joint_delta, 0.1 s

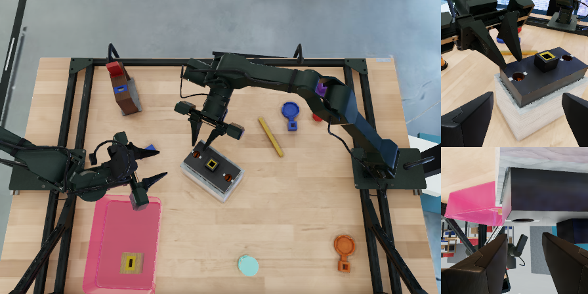R joints -19 137 121 -64 -60 98, 37 51 141, -77 39 -50, -44 -90 -2, 27. L joints -26 59 32 -7 -44 -26, -26 149 180, 35 -84 -41, -92 -38 0, 55. Camera -226 -8 932, 31 0 -95, 0 -100 -1

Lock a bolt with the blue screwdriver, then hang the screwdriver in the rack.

R490506528456500480527 L500500500500500500501
